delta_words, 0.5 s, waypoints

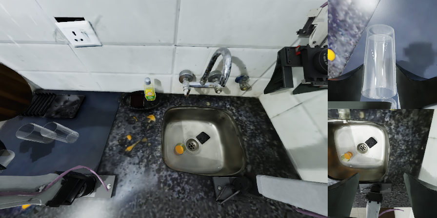R 361 247 216, 1 90 43, 100 0 -2, 87. L -629 457 33, -34 89 -30, -49 10 86, 54. Camera 543, 0 86 51, 100 0 0

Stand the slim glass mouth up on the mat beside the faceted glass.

R right 0 tipaway 0 L left 36 up 12 away 61 tipaway 23 ccw 25 tipright 18 close 41
